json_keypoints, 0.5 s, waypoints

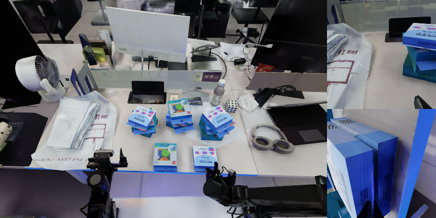R 182 -139 43, 79 15 -59, -60 4 -80, 2. L 244 313 142, 99 5 -15, 4 -100 -7, 88. Camera -99 62 858, 63 1 -77, -1 -100 -2
{"right": {"points": [86.8, -156.7, 113.6, 188.5, -139.5, 51.3, 175.3, -138.6, 33.9]}, "left": {"points": [126.0, 307.0, 160.6, 246.4, 259.0, 138.2, 242.4, 366.4, 146.2]}}

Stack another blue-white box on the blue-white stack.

{"right": {"points": [86.3, -157.3, 111.8, 186.7, -140.3, 47.5, 174.5, -139.6, 31.7]}, "left": {"points": [126.0, 307.0, 160.8, 246.4, 259.0, 138.4, 242.4, 366.5, 146.3]}}
